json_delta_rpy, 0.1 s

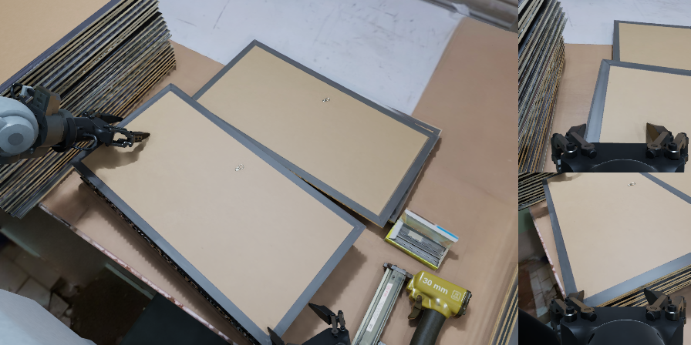R 289 -201 105, 23 68 -69, 87 -47 -18, 89. L 454 313 108, 71 -10 -70, -4 -99 11, 89. Camera 178 -203 823, 41 25 -88, 54 -84 0

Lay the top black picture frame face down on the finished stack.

{"right": {"position": {"x": -0.2, "y": 0.9, "z": -1.3}}, "left": {"position": {"x": -0.1, "y": -0.8, "z": -0.8}}}
